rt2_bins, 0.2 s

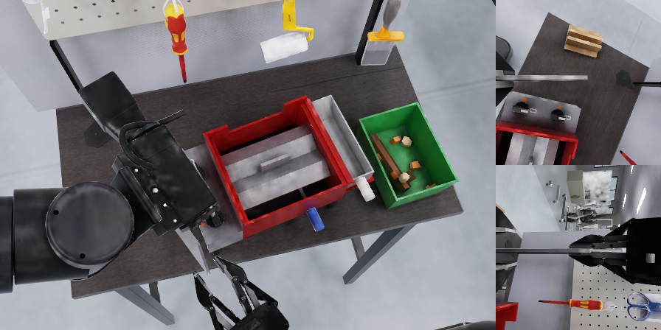R 283 58 252, 92 40 -2, 40 -92 0, 31. L 382 98 325, 28 13 -95, 40 -92 0, 5. Camera 142 44 953, 38 -10 -92, -25 -97 0

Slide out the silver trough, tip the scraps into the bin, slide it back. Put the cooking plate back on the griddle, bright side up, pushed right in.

0 141 133 127 128 128 128 184 128 128 128 128 128 128 255
